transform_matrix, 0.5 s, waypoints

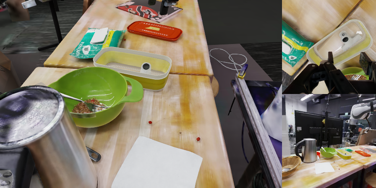R 450 -43 229, 18 -8 -98, -58 80 -17, 50. Camera 456 563 439, 5 -76 -65, -100 -6 0
matrix: -0.794 -0.582 0.175 0.450 -0.600 0.796 -0.076 -0.043 -0.095 -0.166 -0.982 0.229; gripper: 0.050

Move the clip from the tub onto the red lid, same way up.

matrix: -0.268 -0.962 0.056 0.473 -0.963 0.268 0.004 -0.025 -0.019 -0.053 -0.998 0.155
